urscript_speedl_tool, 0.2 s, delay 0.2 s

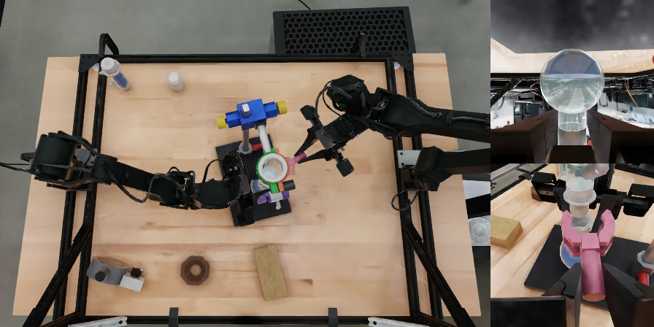R 126 784 186, -75 52 -42, -51 -4 86, 13. L 43 852 134, 90 37 24, -24 -3 97, 28. Camera 949, -1 98 21, 100 1 0

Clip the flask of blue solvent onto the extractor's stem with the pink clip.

speedl(in_tool([0.010, -0.009, 0.010, 0.01, 0.02, -0.04]), a=5) # right
rq_move(255) # right
speedl(in_tool([-0.001, -0.002, -0.001, 0.01, -0.01, 0.00]), a=5) # left
rq_move(255) # left
